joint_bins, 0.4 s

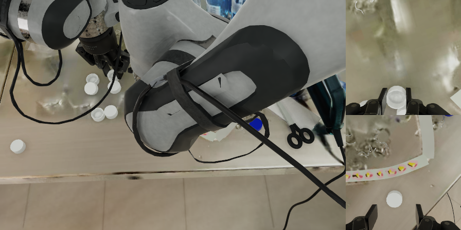R joints 63 16 -7 -130 8 147 104, 294 64 64, -3 2 -100, -81 -59 1, 59. L joints -10 20 -9 -134 8 153 -6, 480 206 16, 0 0 -100, -34 -94 0, 30. Camera -17 8 700, 47 7 -88, -3 -99 -10

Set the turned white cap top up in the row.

91 126 150 137 209 106 41 248 140 115 118 121 111 126 147 1
